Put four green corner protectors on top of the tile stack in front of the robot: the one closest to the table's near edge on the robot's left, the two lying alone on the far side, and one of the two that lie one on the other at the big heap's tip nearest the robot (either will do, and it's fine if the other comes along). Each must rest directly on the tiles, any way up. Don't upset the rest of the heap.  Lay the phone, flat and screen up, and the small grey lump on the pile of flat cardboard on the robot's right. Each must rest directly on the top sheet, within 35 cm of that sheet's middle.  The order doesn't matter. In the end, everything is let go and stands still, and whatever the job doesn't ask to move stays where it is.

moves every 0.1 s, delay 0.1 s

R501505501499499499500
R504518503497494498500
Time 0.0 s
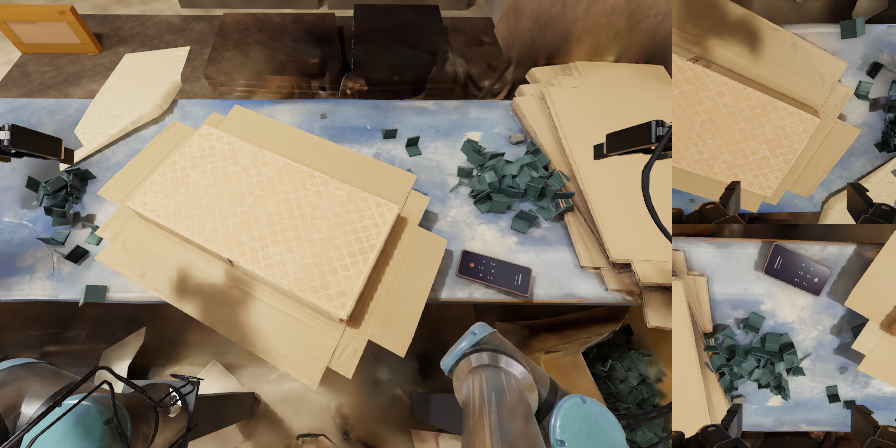C562 R609589327499589546400500499087 L392590324501590544400500501087

R507538507495488495500
R510563510491480492500
R511588511488472490500
R508610509485465488500
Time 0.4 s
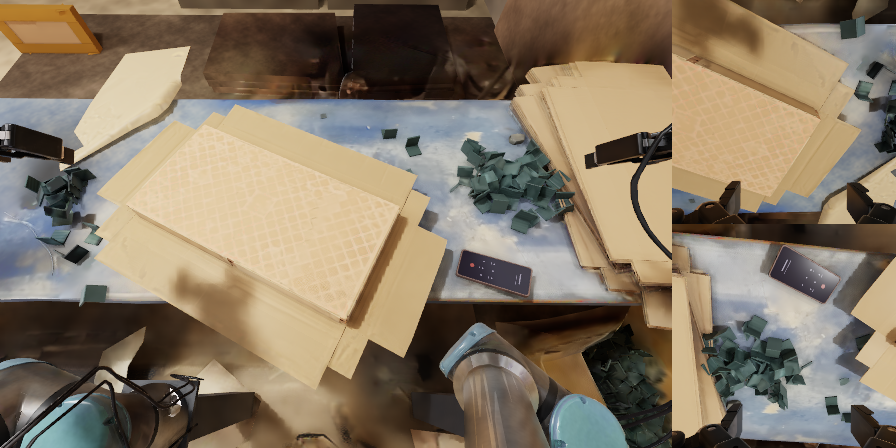C562 R611597329499591542401503490087 L392590324501590544400500501087

R503628503483458487500
R500603500486466489500
R495610493485463489500
R489614485484460490500
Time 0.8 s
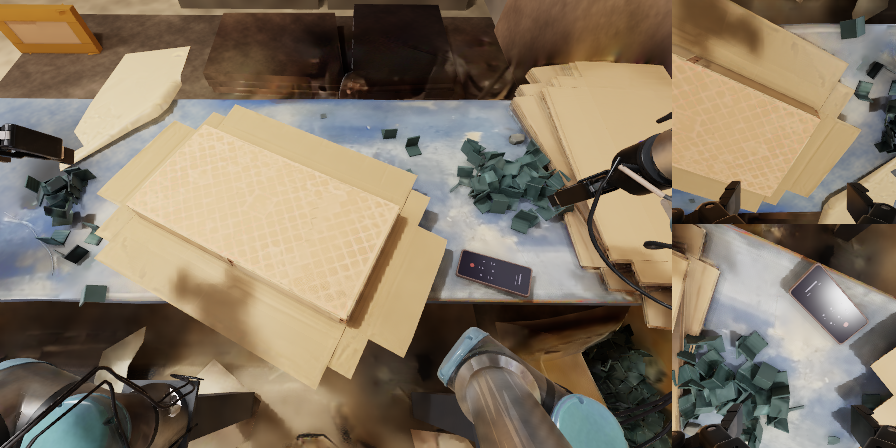C562 R612624330497595530409510460087 L392590324501590544400500501087

R484623475482456490500
R485597478486464492500
R482595470486463493500
R480588466486464494500
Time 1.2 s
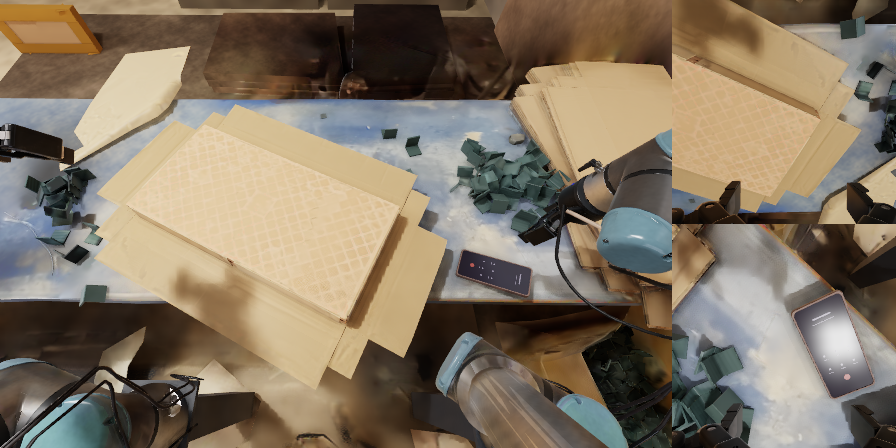C562 R609650326498599516427509432087 L392590324501590544400500501087

R478584462487464495500
R479574462488468496500
R483556469490475497500
R489537478494483498500
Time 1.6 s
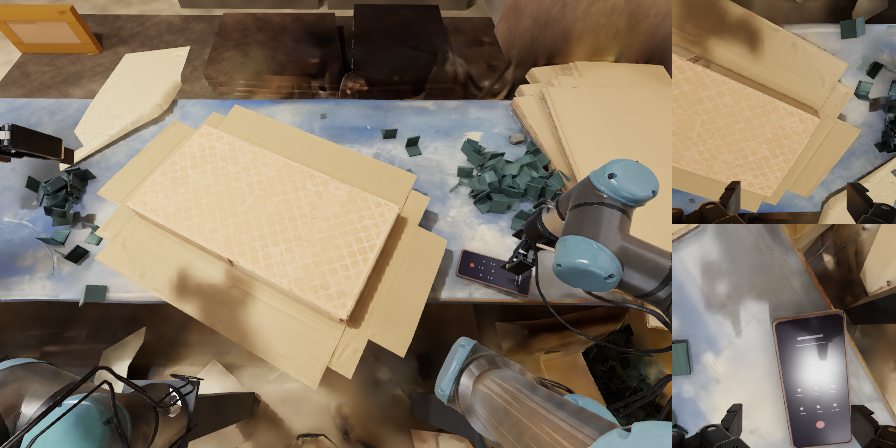C562 R605670318499600505450504413087 L392590324501590544400500501087

R494521487496490499500
R497511493498495499500
R498505497
R499503498
